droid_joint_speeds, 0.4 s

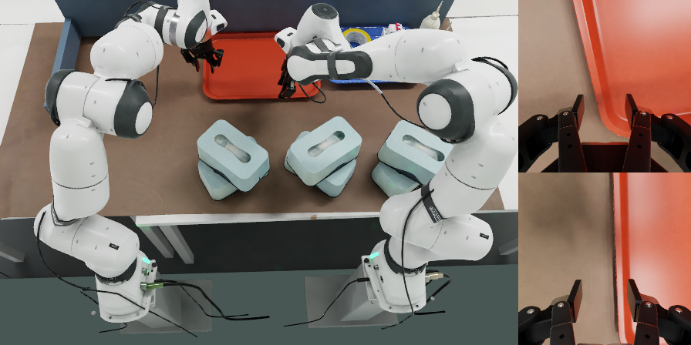R joints -22 20 51 -118 -3 140 -58, 528 -82 89, 1 28 -96, 100 -4 0, 50. L joints -27 27 2 -94 -1 124 -10, 640 174 64, 1 0 -100, -18 -98 0, 50. Camera -292 11 1175, 43 -1 -90, -2 -100 0

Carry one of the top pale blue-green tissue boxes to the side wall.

[-0.17, -0.53, 0.23, -0.20, 0.51, -0.10, 0.00, 0.43, 0.04, -0.34, -0.09, -0.43, -0.02, 0.18, 0.65, 0.43]
